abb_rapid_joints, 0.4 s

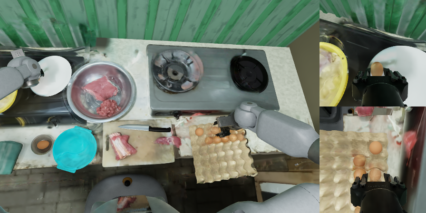R joints -128 -26 47 99 20 -12 -38, 360 -441 160, 5 1 -100, 100 8 5, 49. L joints 156 44 -76 -69 -147 15 -37, 639 445 171, 39 26 -88, 42 -90 -8, 40. Camera 147 20 1137, 32 -17 -93, -6 -99 16
T_ROB_R: MoveAbsJ [-128.4,-25.9,47.2,99.3,19.9,-12.2,-38.5], vmax, fine, tool0;
T_ROB_R: g_MoveTo 49.2;
T_ROB_L: MoveAbsJ [155.7,44.1,-75.8,-68.8,-146.6,14.6,-36.9], vmax, fine, tool0;
T_ROB_L: g_MoveTo 40.1;

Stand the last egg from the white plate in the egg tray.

T_ROB_R: g_MoveTo 49.8;
T_ROB_L: MoveAbsJ [155.6,44.1,-75.8,-69.0,-146.4,14.1,-37.3], vmax, fine, tool0;
T_ROB_L: g_MoveTo 32.2;
